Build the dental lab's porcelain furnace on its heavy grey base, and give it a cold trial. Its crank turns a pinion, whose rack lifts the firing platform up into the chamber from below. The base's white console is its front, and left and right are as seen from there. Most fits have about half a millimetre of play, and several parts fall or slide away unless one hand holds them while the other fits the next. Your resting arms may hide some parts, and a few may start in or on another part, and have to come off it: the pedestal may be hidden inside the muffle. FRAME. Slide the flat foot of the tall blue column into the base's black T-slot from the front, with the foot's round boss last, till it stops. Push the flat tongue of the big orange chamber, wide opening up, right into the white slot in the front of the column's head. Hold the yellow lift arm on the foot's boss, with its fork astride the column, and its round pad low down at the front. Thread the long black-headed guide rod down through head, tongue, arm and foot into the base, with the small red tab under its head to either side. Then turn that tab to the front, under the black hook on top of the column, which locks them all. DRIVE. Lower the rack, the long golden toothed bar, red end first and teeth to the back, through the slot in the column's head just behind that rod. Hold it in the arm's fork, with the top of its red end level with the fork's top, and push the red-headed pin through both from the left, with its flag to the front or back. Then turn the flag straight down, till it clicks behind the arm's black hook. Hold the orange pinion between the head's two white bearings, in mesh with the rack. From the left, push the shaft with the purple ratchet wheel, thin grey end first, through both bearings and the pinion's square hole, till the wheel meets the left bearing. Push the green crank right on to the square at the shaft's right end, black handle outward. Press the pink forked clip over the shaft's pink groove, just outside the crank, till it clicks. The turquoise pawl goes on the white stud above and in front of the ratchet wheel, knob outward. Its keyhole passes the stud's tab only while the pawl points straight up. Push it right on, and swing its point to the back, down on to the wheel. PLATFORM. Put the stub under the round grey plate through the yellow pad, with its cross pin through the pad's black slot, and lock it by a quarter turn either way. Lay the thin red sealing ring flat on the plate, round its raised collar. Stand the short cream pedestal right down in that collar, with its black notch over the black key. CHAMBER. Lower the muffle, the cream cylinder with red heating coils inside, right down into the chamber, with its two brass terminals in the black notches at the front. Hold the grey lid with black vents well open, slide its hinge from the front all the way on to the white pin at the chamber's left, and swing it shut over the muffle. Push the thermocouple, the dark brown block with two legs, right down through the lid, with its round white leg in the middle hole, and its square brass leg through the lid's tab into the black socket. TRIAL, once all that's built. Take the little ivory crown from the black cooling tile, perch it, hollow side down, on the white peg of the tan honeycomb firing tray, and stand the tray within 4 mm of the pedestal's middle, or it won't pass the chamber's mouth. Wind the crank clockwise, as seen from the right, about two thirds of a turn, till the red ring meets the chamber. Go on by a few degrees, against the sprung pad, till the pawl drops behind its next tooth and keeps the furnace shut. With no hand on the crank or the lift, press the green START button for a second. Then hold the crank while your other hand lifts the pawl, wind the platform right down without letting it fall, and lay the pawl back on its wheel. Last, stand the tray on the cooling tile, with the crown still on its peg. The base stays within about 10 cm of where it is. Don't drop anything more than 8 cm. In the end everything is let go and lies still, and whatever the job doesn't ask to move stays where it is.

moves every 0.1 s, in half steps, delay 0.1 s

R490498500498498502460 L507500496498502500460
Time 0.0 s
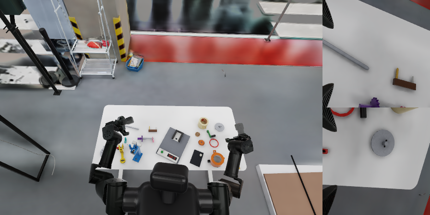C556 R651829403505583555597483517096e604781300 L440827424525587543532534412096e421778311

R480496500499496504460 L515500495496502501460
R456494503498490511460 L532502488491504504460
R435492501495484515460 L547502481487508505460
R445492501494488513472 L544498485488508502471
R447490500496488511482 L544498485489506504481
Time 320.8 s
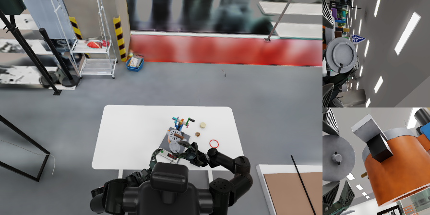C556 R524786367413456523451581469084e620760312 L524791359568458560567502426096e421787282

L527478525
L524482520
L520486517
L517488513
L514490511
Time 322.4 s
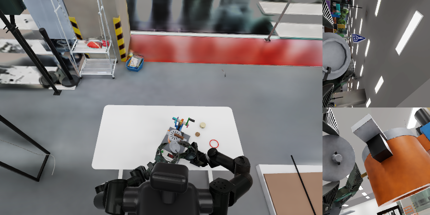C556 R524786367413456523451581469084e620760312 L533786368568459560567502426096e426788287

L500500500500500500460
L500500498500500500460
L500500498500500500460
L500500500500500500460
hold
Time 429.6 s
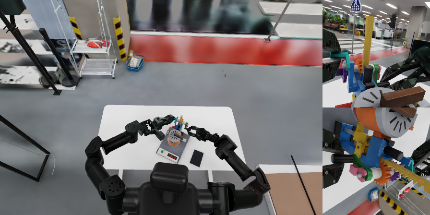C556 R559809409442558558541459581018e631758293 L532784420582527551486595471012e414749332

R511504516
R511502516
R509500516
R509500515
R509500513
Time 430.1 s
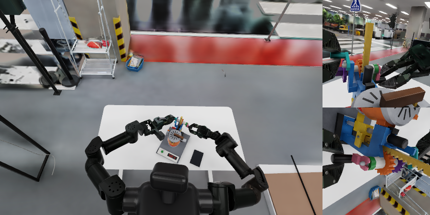C556 R562808414443558559542459581018e630758295 L532784420582527551486595471012e414749332

R506500511
R504498509
R503500505
R500502502
R500504500494498499490
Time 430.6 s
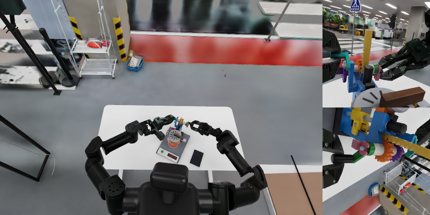C556 R565804419444557560542457580018e629758298 L532784420582527551486595471012e414749332

R500506498494498499490
R500508498494500501490
R499512496492500502490
R499510496492500500490
R501508496492500500490
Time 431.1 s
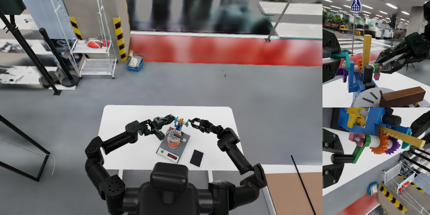C556 R566800421443556560542457580018e629757300 L532784420582527551486595471012e414749332

R501508496492500500490
R503508493494500501490e496506501
R503508493494502501490e496508499
R503510493494502499490
R503508493494502499490
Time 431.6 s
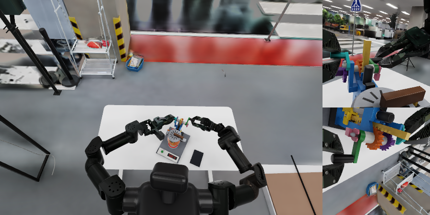C556 R566795422443556559541457580018e628757301 L532784420581527551486595471011e414749332

R503504493494502499490
R503500493
R503498493
R502498491
R502498491
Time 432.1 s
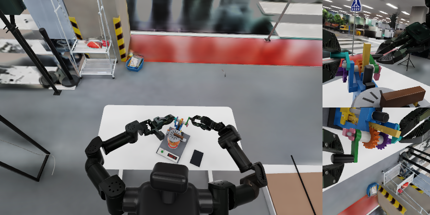C556 R565792422443557559541458581018e629756301 L532784420581527551486595471011e414749332

R502498491
R505504493
R505504493
R502502491
R503504493
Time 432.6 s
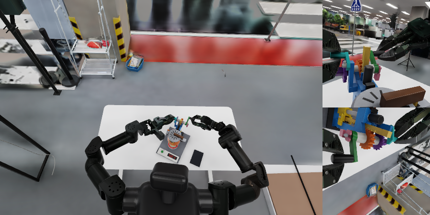C556 R565789420443557558541459581018e630755301 L532784420581527551486595471011e414749332

R503504493
R502502491
R502502491
R505508495
R505510497
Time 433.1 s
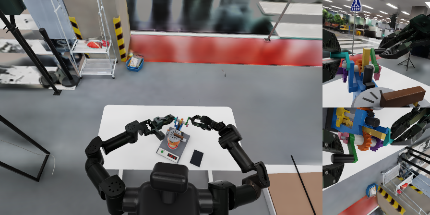C556 R564787419443558558541459581018e630754301 L532784420581527551486595471011e414749332

R508512498
R508512498
R508512498
R508512498
R508512500
R508512500
R505508495
R502502489
R501500485
R501500485
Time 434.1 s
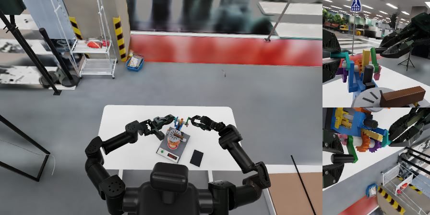C556 R563786417442558558541459581018e631753300 L532784420581527551486595471011e414749332

R502502487
R502504487
R502504489
R502504489
R502504489 L500504502489500506490
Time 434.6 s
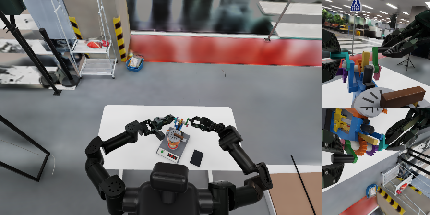C556 R562784414443558558541459581018e632752298 L532784420582527551486595471011e414749332

R500504490 L500508502476500513490
R501504494 L501506506471500516490
R503506495 L501508506471500516490
R503506495 L499506506476498513490
R503506495 L499506504480498512490
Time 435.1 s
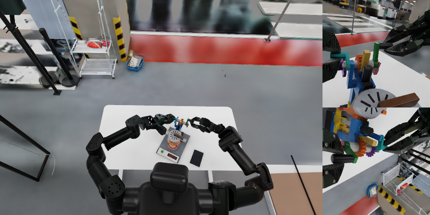C556 R561784413443558558542459581018e633752297 L532786420578547542476584452011e417745336

R504506497 L499504504487498507490
R502506498 L499500504
R502506498 L499502504
R502504498 L499502504
R502504498 L499502504
R502504498 L499500504
R502504500 L499500504
L499502504
R500502500500500500520 L497502507500500500520
R500498500500500500520 L493502507500500500520
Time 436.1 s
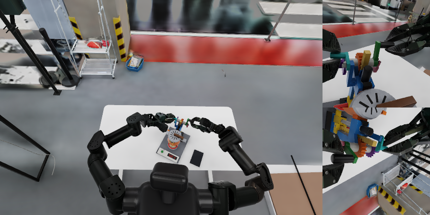C556 R561784413443558558542459581018e633752297 L532786420576553539473579446012e418743338

R502500500500500500517 L493502507500498500517
R504510499498502498507 L488504513500496500508
R505514497 L488504513
R504514497 L488504513
R506514499 L486504513
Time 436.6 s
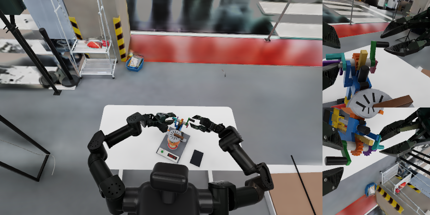C556 R561782413443557559542458581036e633751297 L534786419577552537472580447030e419743338

R506516499 L490504510
R504514497 L493502505
R502510498 L496500503
R502506500
hold
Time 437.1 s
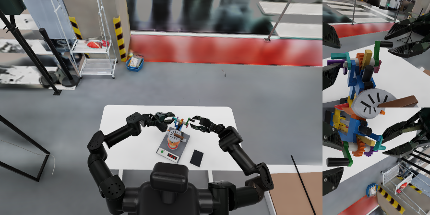C556 R561783413443558559542459581036e633751297 L532787421576552539473580446031e418744338

hold
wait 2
R505494493500500500526 L493494497
R512488487500500500526 L484490493
R527472472500500500520 L466476482
R537462458500500500508 L452466475
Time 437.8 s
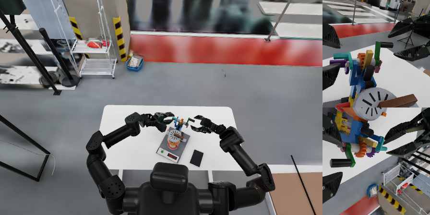C556 R563782411443558558542460581057e634750295 L529785419576552539473580446031e416743336

R532470465 L460470481
R516514466494504501500 L460470481
R500548459489506506500 L454466474
R495560454487506507500 L447460478
R489558453489506506500 L450460473
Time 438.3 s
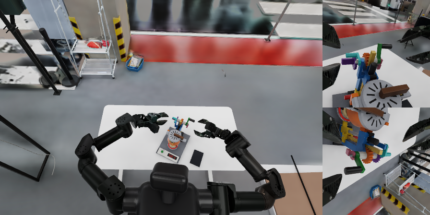C556 R567784401444559558546464581062e639742286 L517777414576552539473579445031e405739329

R484556452491506508500e502506467 L449460471
R482556451493506507500e502510467 L449460471
R477558456492508510500 L470476483
R473560456488508513500 L491492494
R472558461489508514500 L503498495
